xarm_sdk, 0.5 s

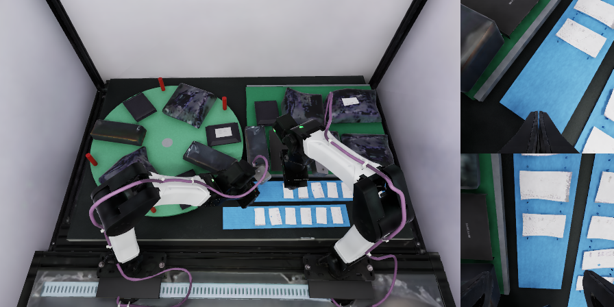R 255 -173 103, 3 0 -100, -100 -7 -3, 67. L 236 -64 52, 36 -55 -75, -83 -56 0, 0. Camera -166 -7 965, 51 2 -86, 2 -100 -2
right.set_servo_cartesian([255.3, -173.1, 103.2, -178.5, -0.3, -86.1])
right.set_gripper_position(653)
left.set_servo_cartesian([236.2, -64.2, 52.1, 179.9, -41.1, -56.1])
left.set_gripper_position(0)

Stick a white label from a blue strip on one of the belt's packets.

right.set_servo_cartesian([248.0, -176.0, 94.5, -180.9, -0.7, -88.0])
right.set_gripper_position(640)
left.set_servo_cartesian([242.0, -78.1, 62.5, 180.3, -43.8, -57.4])
